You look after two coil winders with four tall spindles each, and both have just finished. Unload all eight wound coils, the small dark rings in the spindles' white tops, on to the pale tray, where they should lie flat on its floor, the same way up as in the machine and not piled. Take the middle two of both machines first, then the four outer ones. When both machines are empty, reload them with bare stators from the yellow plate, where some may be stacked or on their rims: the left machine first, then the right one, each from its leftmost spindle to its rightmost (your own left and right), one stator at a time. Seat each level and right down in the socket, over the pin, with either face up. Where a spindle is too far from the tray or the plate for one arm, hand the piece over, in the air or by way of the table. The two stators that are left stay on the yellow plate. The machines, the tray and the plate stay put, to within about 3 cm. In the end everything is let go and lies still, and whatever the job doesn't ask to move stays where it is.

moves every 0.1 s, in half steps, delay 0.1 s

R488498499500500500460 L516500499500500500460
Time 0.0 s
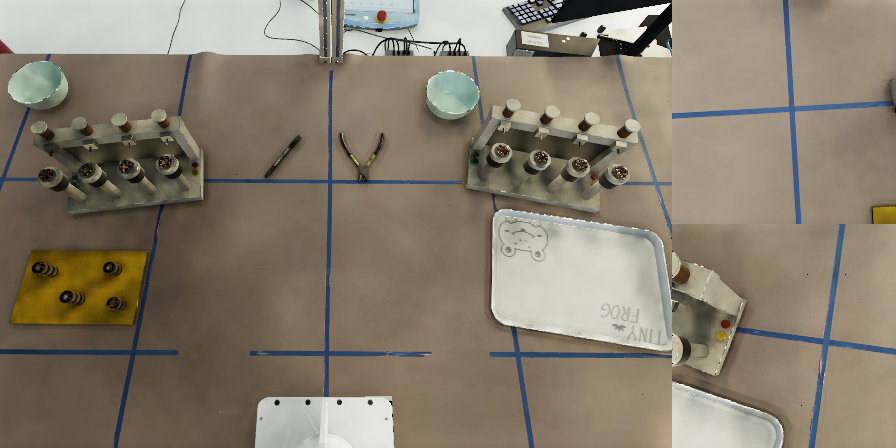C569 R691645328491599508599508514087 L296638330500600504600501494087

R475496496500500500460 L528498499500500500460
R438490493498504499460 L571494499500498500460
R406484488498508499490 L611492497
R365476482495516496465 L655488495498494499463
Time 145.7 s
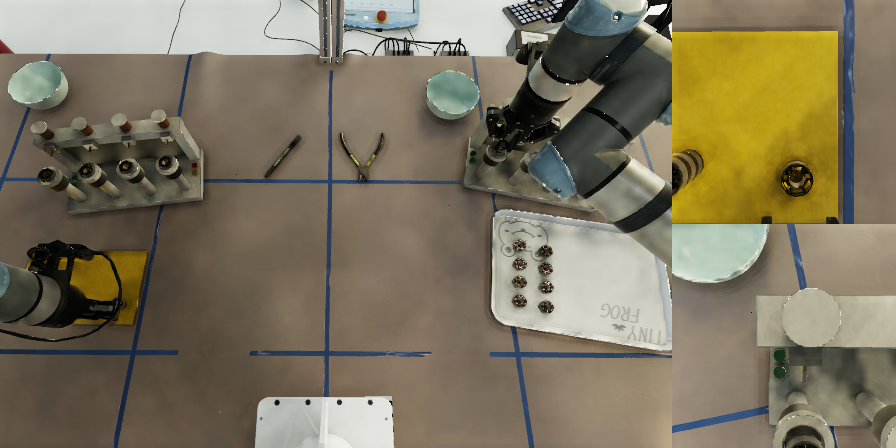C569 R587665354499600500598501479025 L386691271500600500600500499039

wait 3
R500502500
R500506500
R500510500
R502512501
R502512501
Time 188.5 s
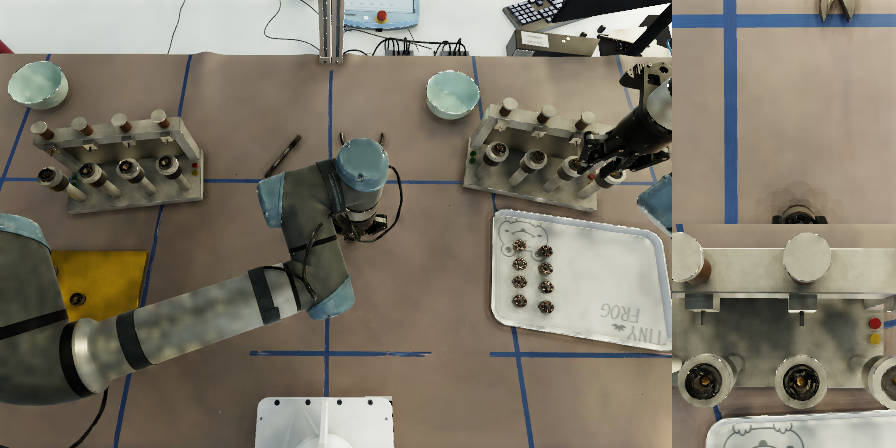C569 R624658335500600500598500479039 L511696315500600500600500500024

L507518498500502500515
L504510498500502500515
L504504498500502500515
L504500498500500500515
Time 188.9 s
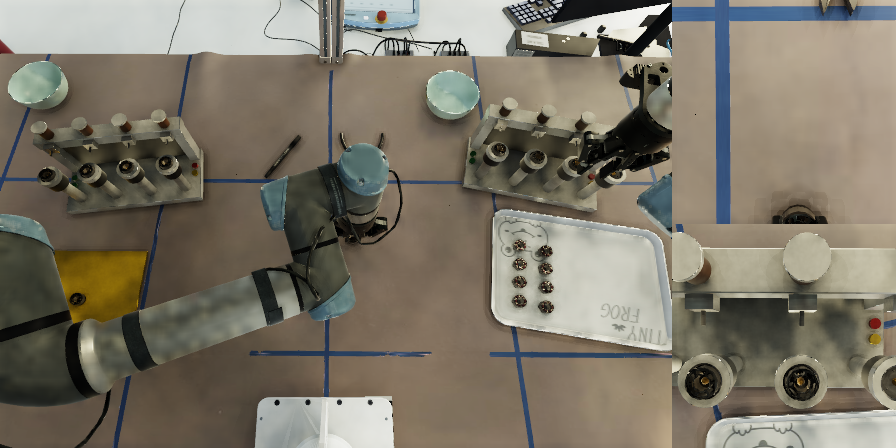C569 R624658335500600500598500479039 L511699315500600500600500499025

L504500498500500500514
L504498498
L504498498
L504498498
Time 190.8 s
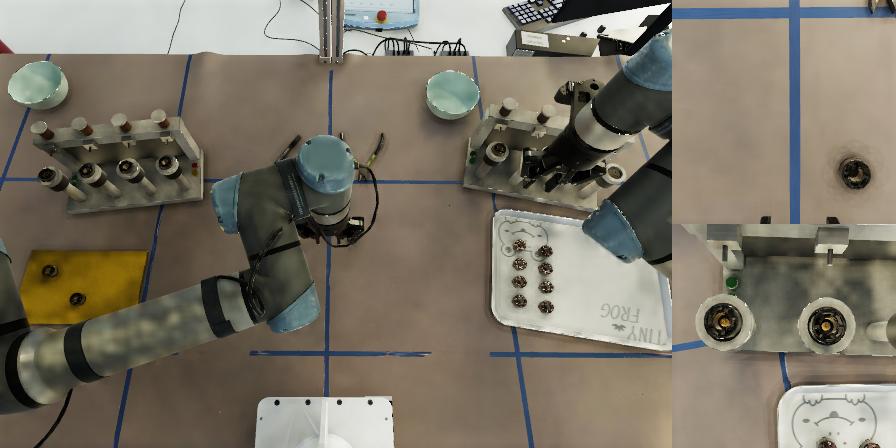C569 R594661328500600500598500482039 L495685309500600500600500499039

R277550446500486500500 L289446434
R278556444500486500500 L287450433
R280564445500486500500 L287452433
R280570445500486500500 L287454433
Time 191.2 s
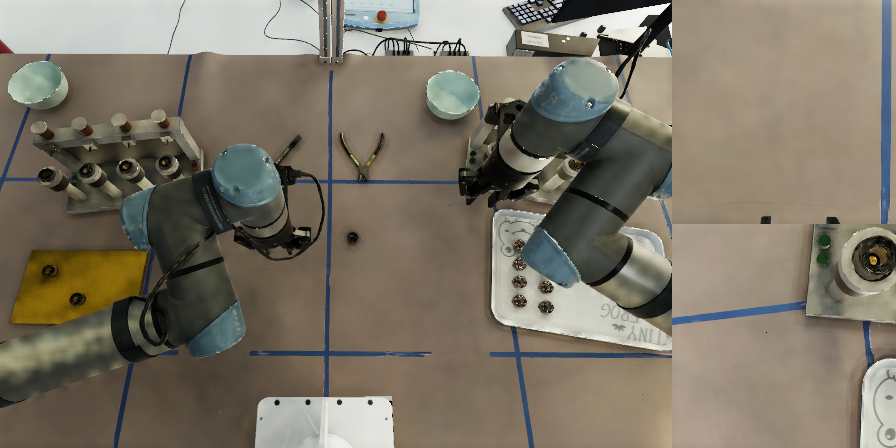C569 R568667322500600500599500488039 L470679301500600500600500499039

R283576445500486500500 L287456433
R284582446500486500500 L287458433
R290586448500488500500 L287462433
R295590449500488500500 L287464433
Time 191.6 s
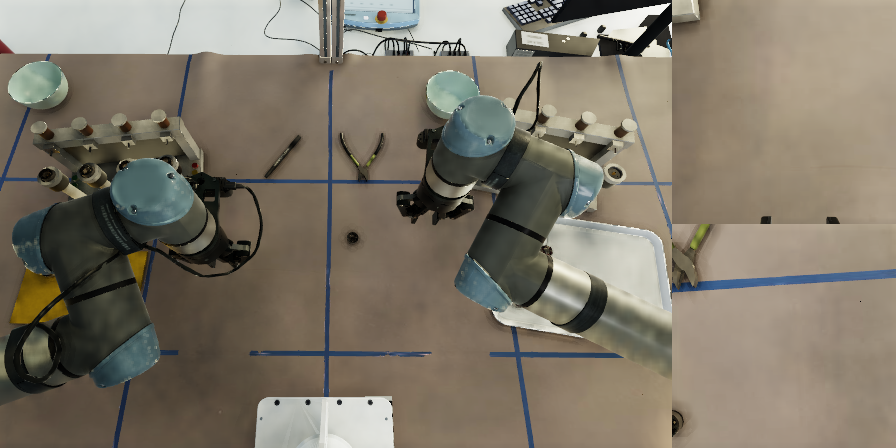C569 R542676316500600500600500494039 L445674293499600499600501499039

R320582456500490500500 L288466431
R342574460500492500500 L288468431
R379558468 L288470431
R408546475 L287472430
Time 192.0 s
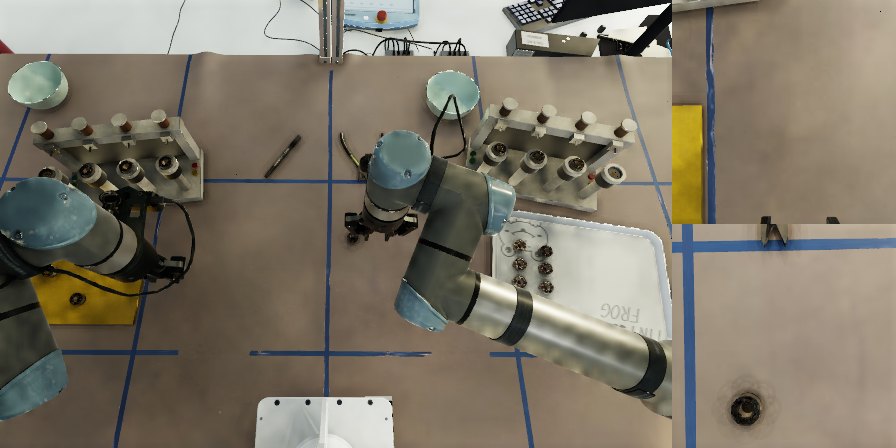C569 R520686311500600500600500498039 L419671285500600500600500499039

R439530484 L287474430
R463520489 L287476430
R479510494 L293478432
R490506497 L297478433
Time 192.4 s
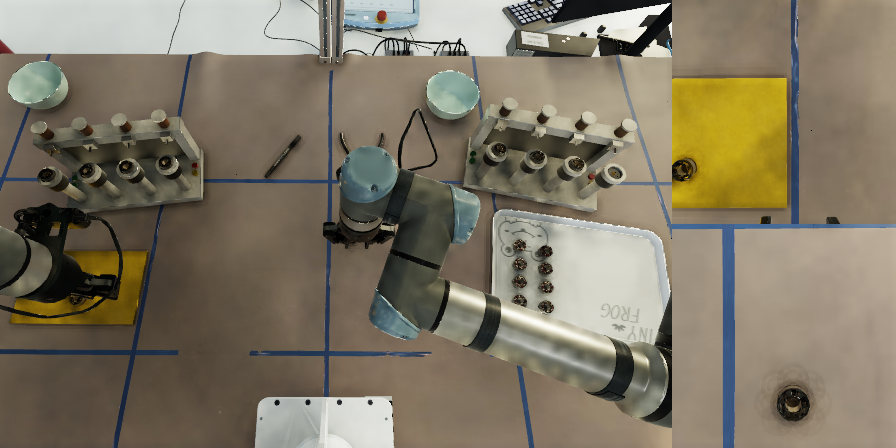C569 R512690309500600500600500499039 L394668276500600500600500499039

R494504498 L321480441
R496502499 L343482448
L380486459
L407490470
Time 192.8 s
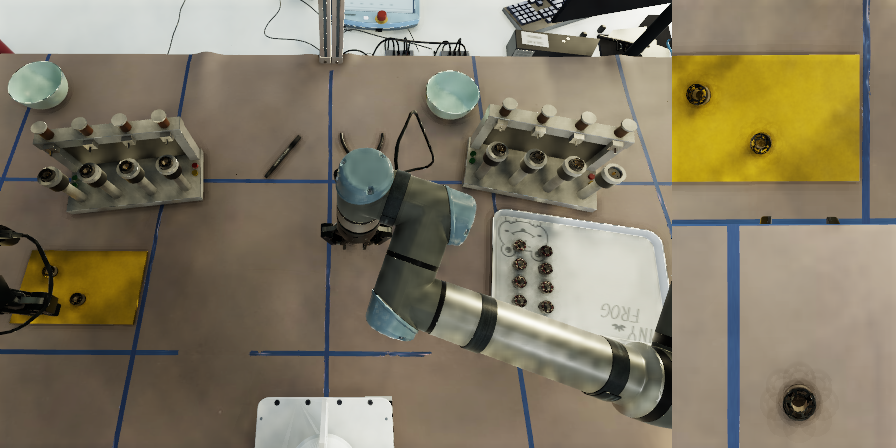C569 R511690308500600500600500499039 L372666269500600500600500499039

L437494480
L461496488
L478498493
L488498496
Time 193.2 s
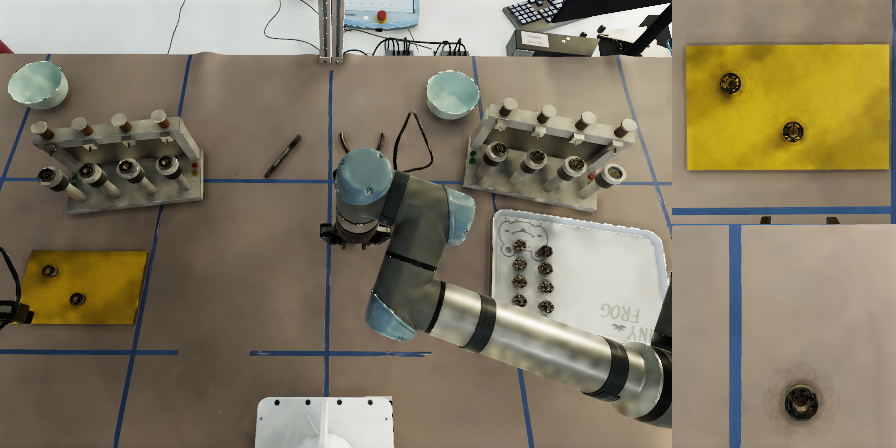C569 R510690308500600500600500499039 L363665266500600500600500499039

L494500498
hold
hold
hold
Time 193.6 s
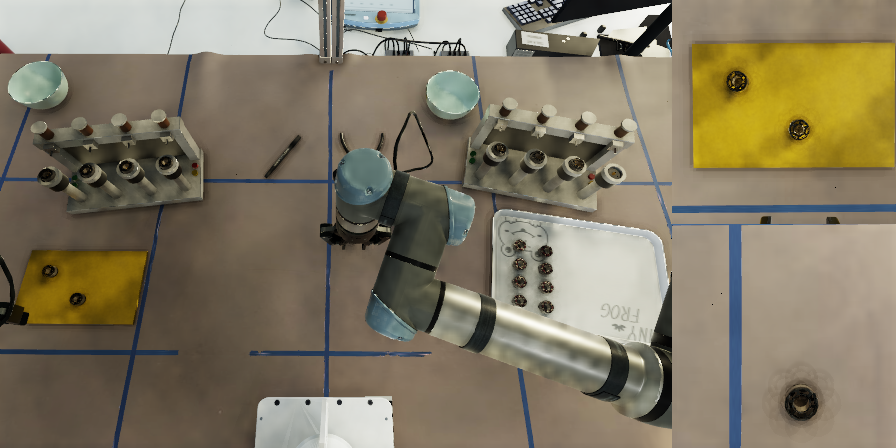C569 R510690308500600500600500499039 L362665266500600500600500499039

hold
hold
hold
hold
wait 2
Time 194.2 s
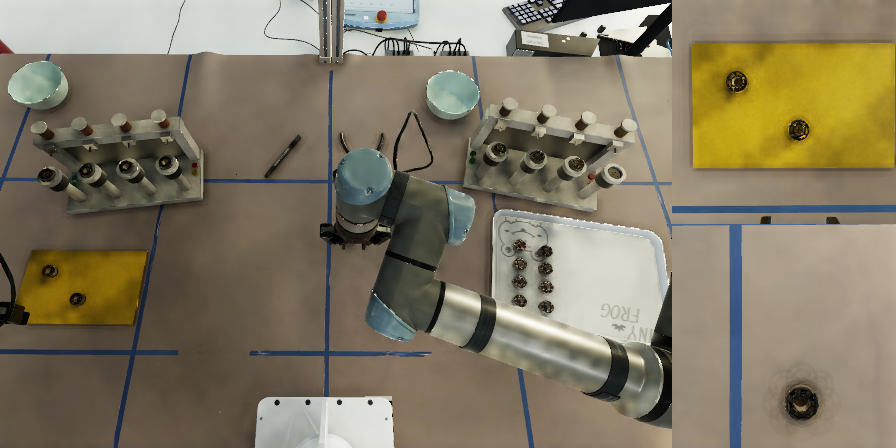C569 R510690308500600500600500499039 L362665266500600500600500499039

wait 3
R501508511
R500516523
R499530537
R498542546
R495544539
R497544530
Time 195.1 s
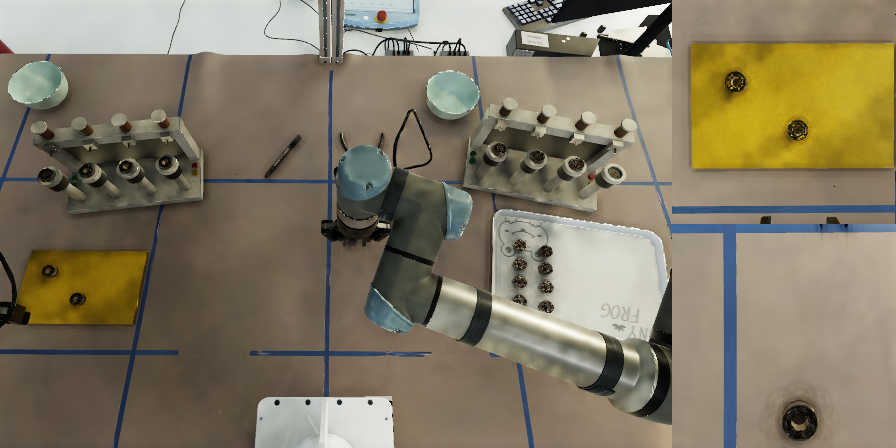C569 R511693312500600500600500499039 L362665266500600500600500499039

R497538518
R497530510
R498518506500500500461
R498510503500500500461
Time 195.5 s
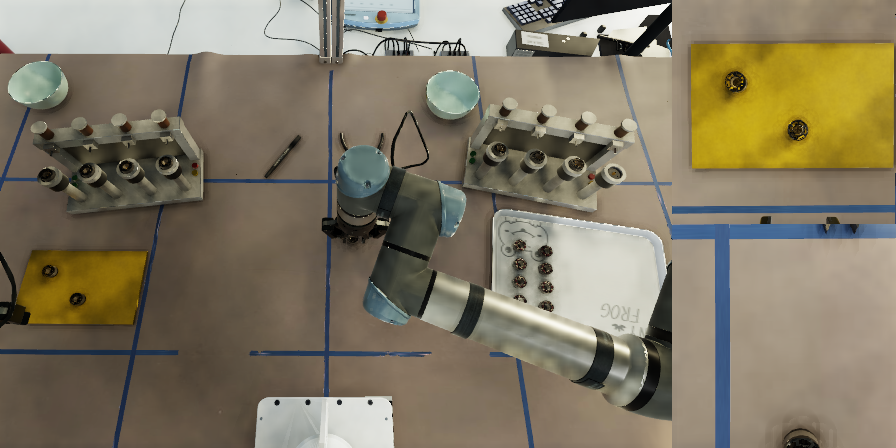C569 R511698314500600500600500499039 L362665266500600500600500499039

R496504502500500500461
R494502501
R494500501500500500473
R496500499500500500475
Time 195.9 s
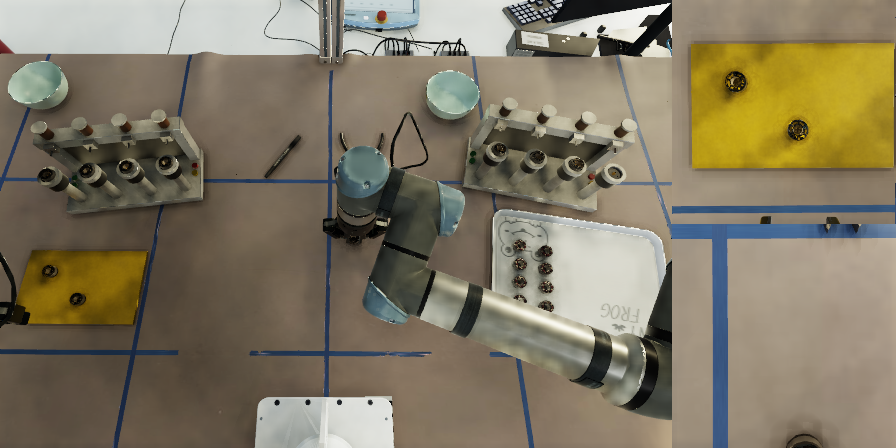C569 R511699315500600500600500499024 L362665266500600500600500499039

R498500499500500500475
R498500499500500500475
hold
R498488499
R500476500
R512450501
R522426501
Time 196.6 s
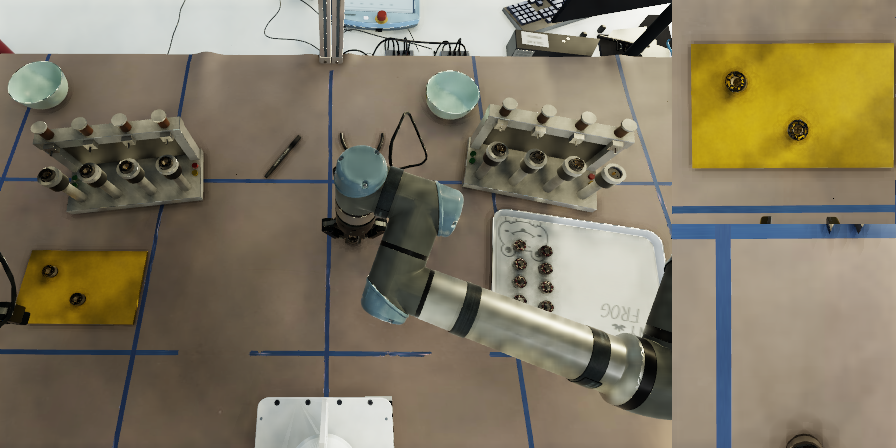C569 R510698315501600500600499499024 L362665266500600500600500499039

R565420507500502500490
R606420510500504500490
R649428513500506500490
R679436516500508500490
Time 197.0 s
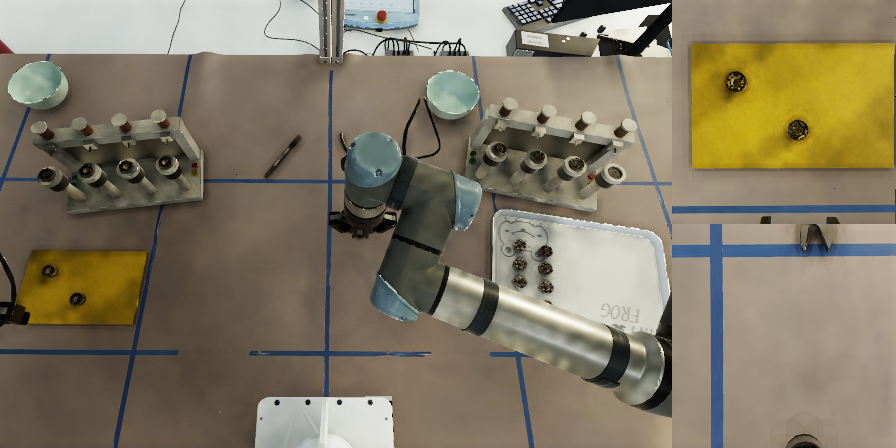C569 R516690315500600500600500499024 L362665266500600500600500499039

R701440517500508500490
R713444517500510500490
R718444518500510500490
R719446516500510500490
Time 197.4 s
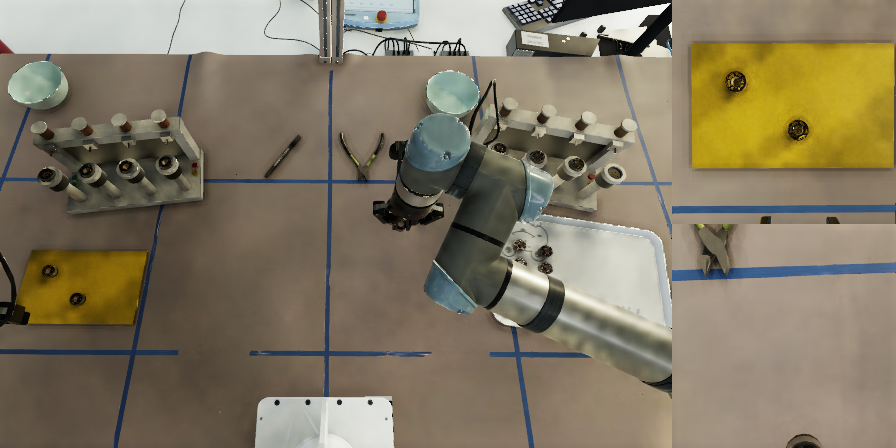C569 R538682317500600500600500495024 L362665266500600500600500499039

R720446515500510500490
R720446515500510500490
R720446515499512502490
R721446518499512502490
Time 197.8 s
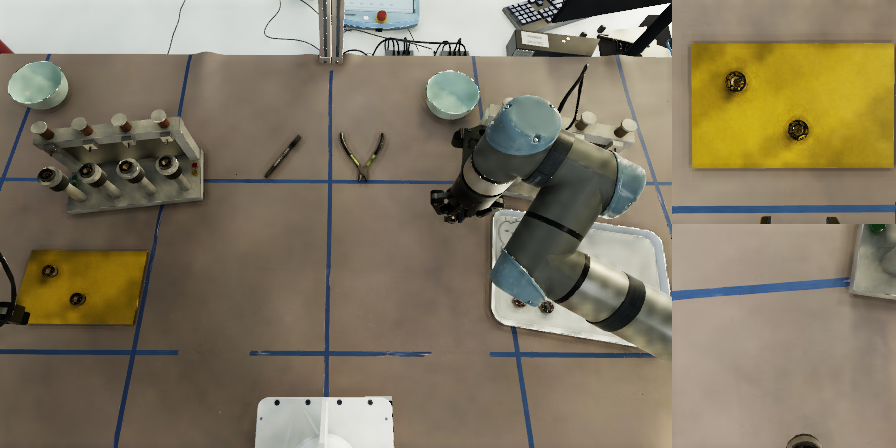C569 R565676319501600500600499491024 L362665266500600500600500499039

R719446516500512500490
R719446516500512500490
R720446515500512500490
R720446515502510501490
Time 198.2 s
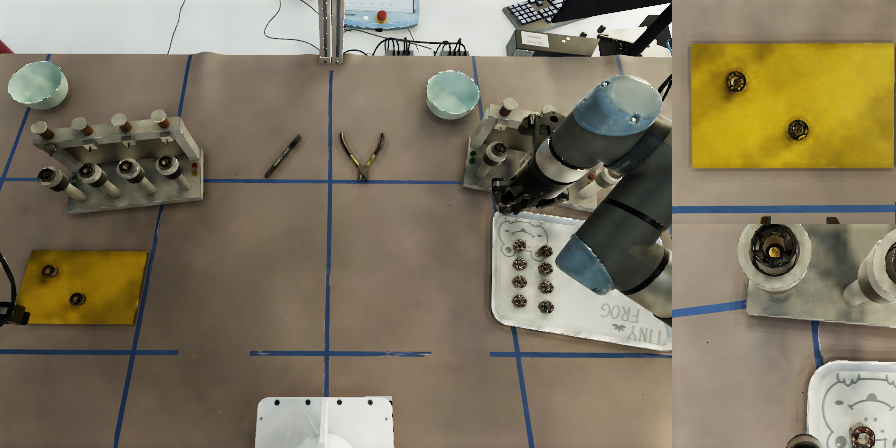C569 R591670322500600499599499486024 L362665266500600500600500499039

R718446521502510501490
R718444528502510501490
R708444551500510500490
R699446572500508500490
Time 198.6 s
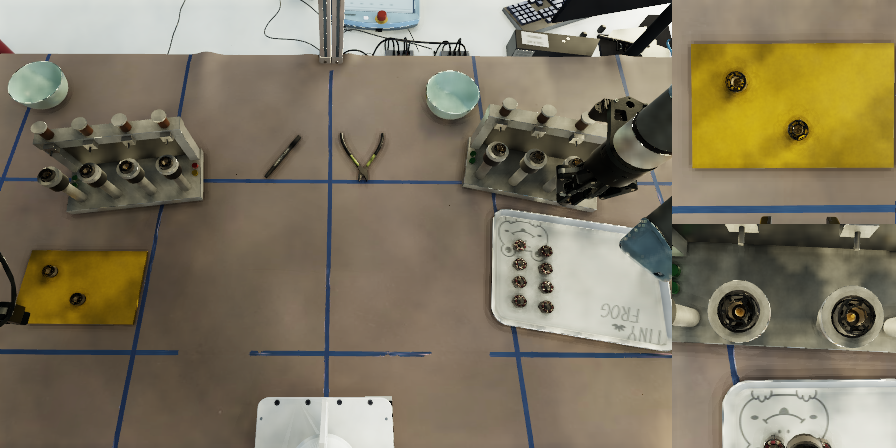C569 R617664324500600500598500482024 L362665266500600500600500499039

R671460586500508500490
R646474592499506502490
R605498577
R575522560
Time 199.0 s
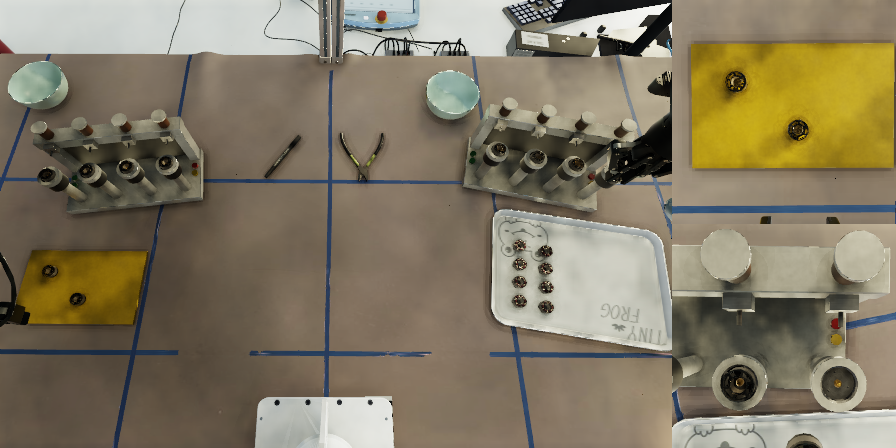C569 R638659334500600500598500479024 L362665266500600500600500499039

R546532538
R527538523
R516532512
R508526506
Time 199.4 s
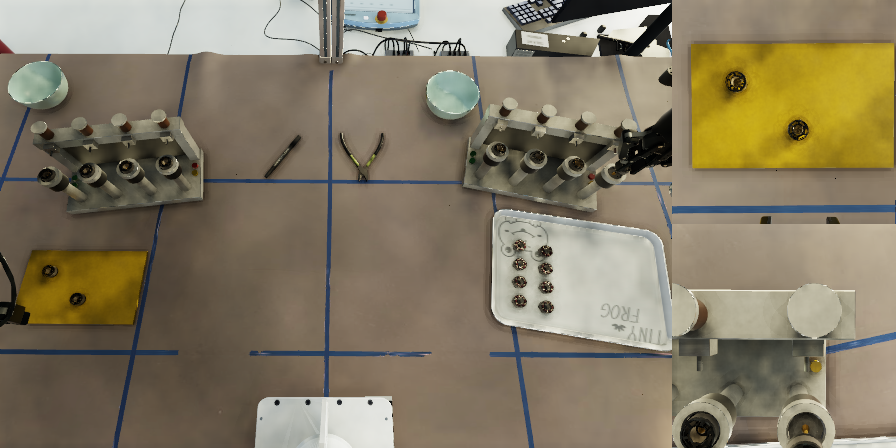C569 R645662340500600499598500478024 L362665266500600500600500499039

R503518502
R502512501
R500506500
hold
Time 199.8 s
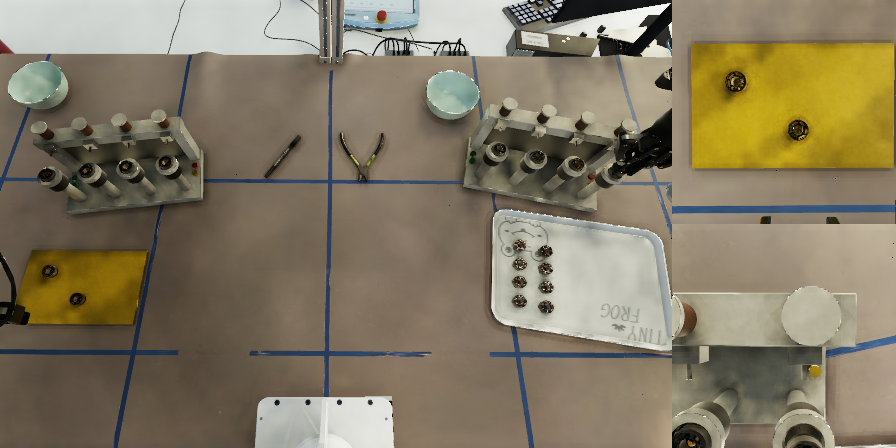C569 R645665340500600499598500478024 L362665266500600500600500499039

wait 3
R501504498
R501508498
R501512498
R504514498
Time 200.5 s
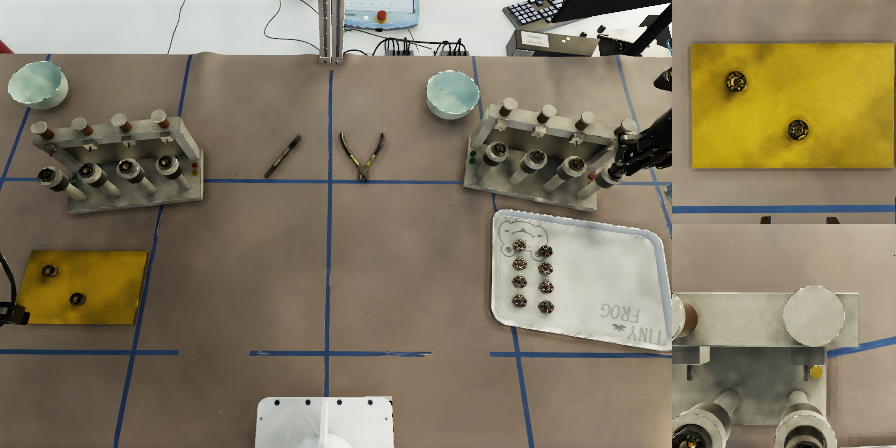C569 R645665340500600500598500478024 L362665266500600500600500499039

R504514498
R503512500
R503512500
R503510500
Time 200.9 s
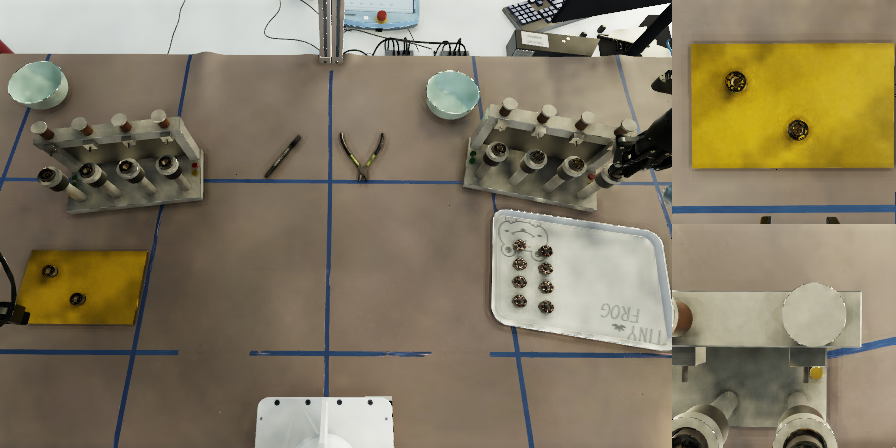C569 R645667340500600500598500478024 L362665266500600500600500499039

R503510500
R502508501
R502506501
R500504500
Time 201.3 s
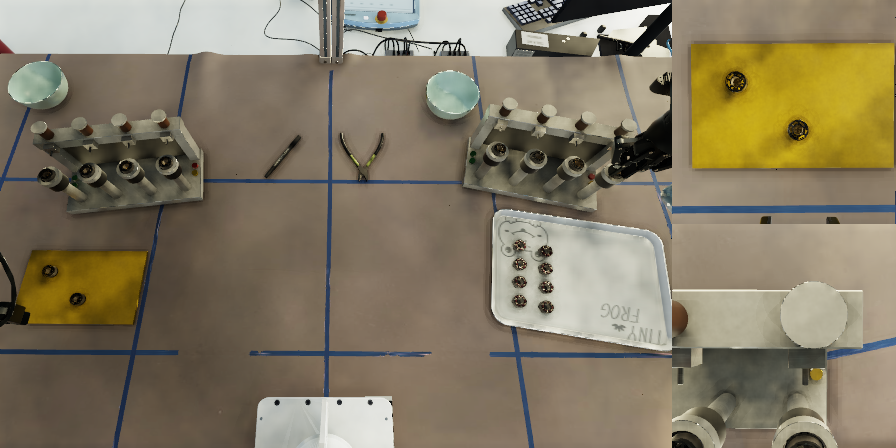C569 R645668340500600500598500478024 L362665266500600500600500499039

hold
hold
hold
R500500500501500498515
R500498500501500498515
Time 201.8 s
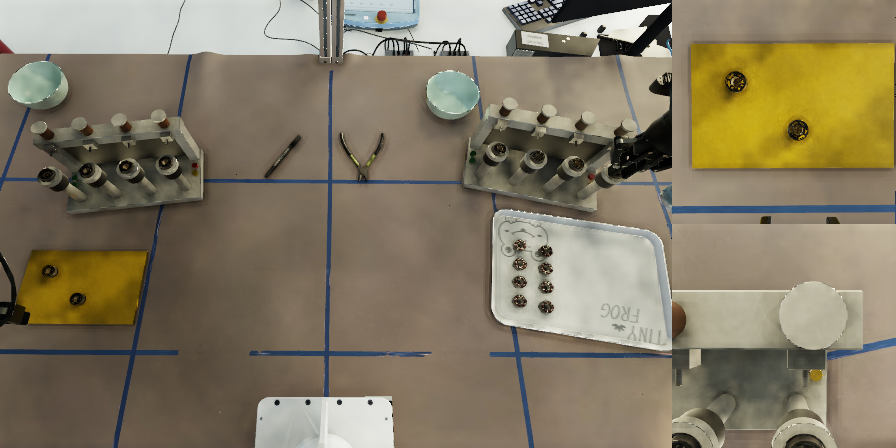C569 R645668340500600500598500478024 L362665266500600500600500499039

R500492500501500498515
R501486498500500500515
R498470496500500500512
R496454495
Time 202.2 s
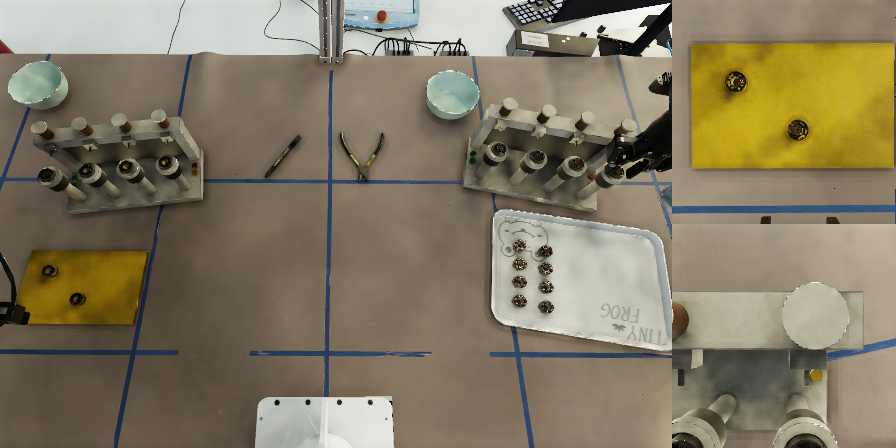C569 R645668340500600500598500478039 L362665266500600500600500499039

R474428485
R451406475
R417388457
R390376443
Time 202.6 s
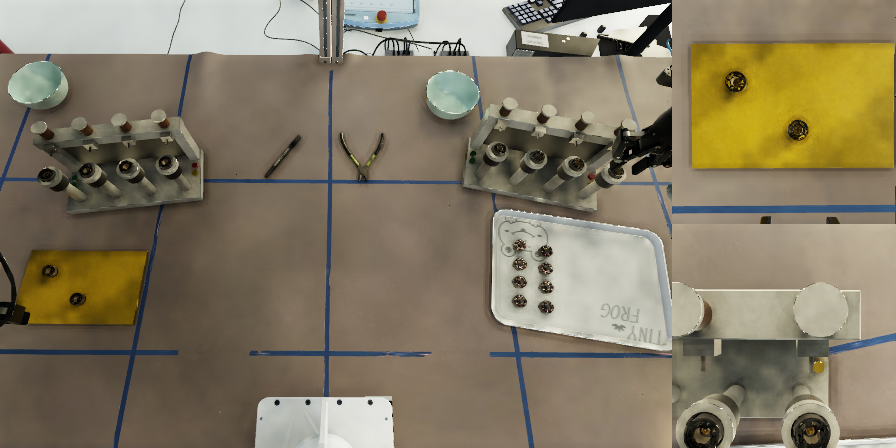C569 R643661339500600500598500478039 L362665266500600500600500499039

R382386440
R384398441
R404422452
R424440462
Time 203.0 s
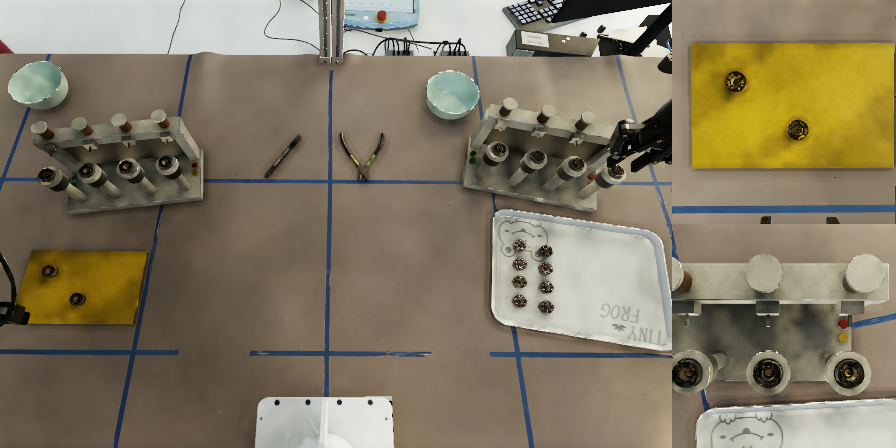C569 R629647332500600500598500478039 L362665266500600500600500499039

R449462474
R469476484
R484486491
R492492497
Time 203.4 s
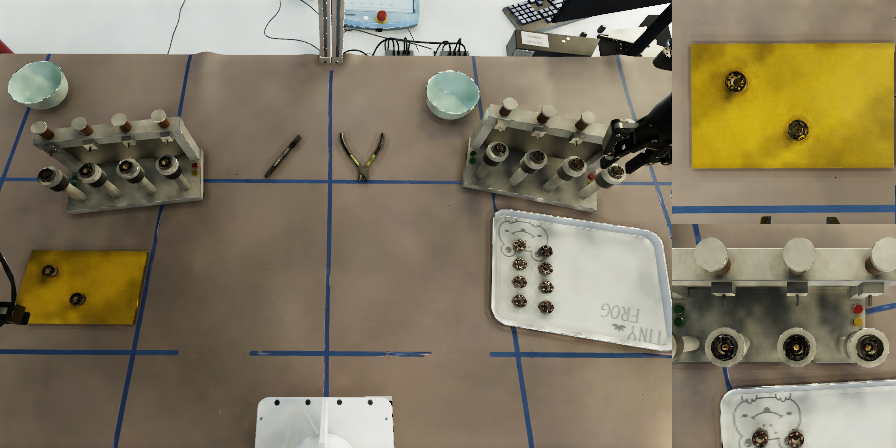C569 R622642329500600500598500478039 L362665266500600500600500499039

R497496498
hold
hold
hold
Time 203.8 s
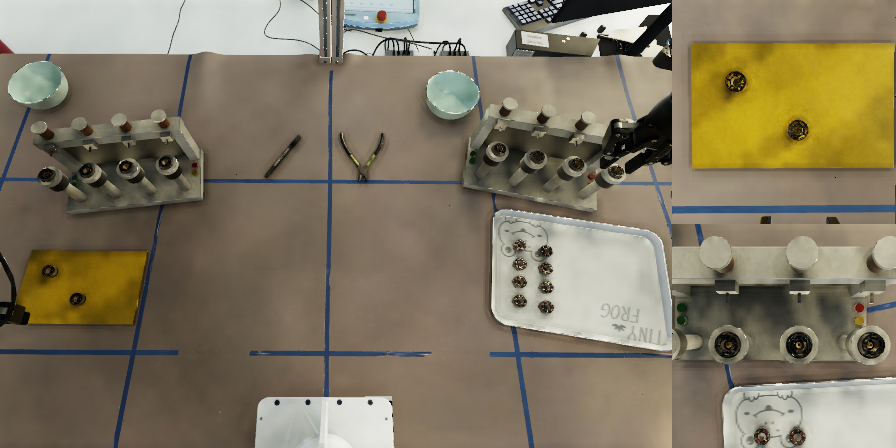C569 R622641329500600500598500478039 L362665266500600500600500499039

hold
hold
hold
hold
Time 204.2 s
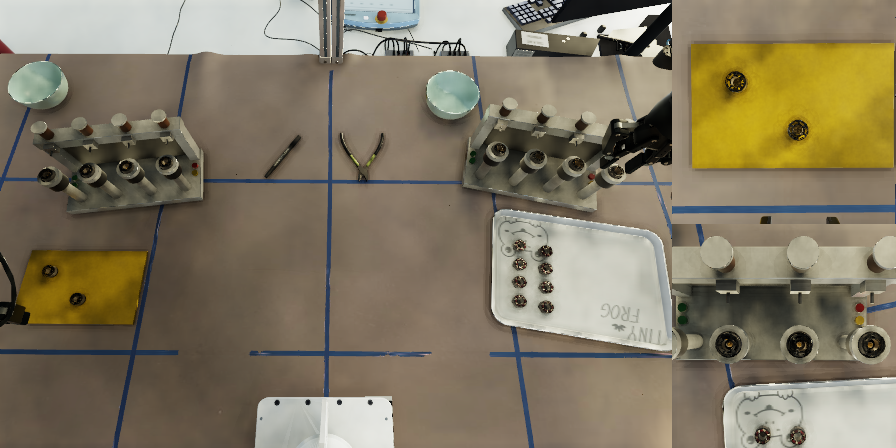C569 R622641328500600500598500478039 L362665266500600500600500499039

hold
hold
hold
hold
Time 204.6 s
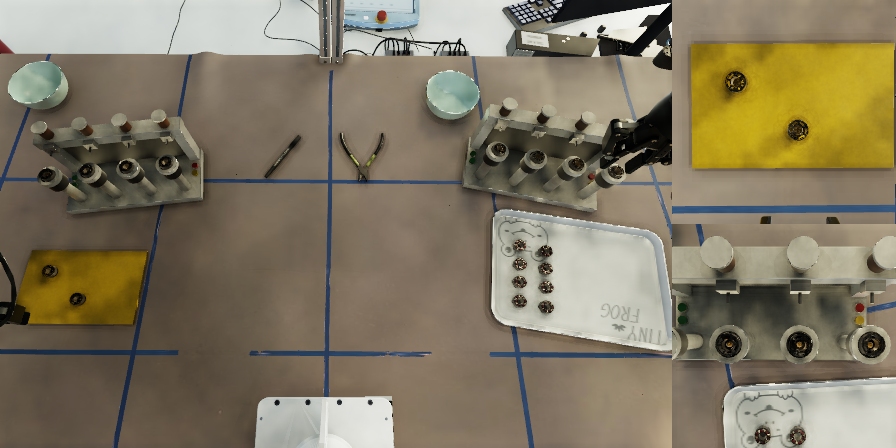C569 R622641328500600500598500478039 L362665266500600500600500499039

hold
hold
hold
hold
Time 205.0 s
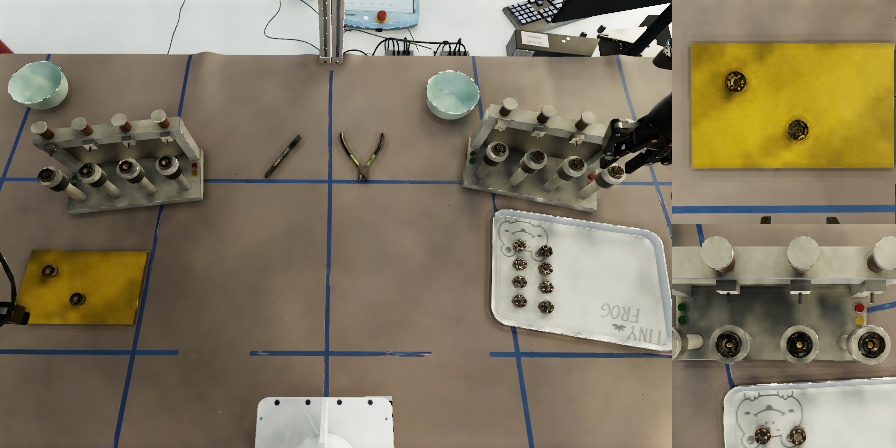C569 R621641328500600500598500478039 L362665266500600500600500499039

done
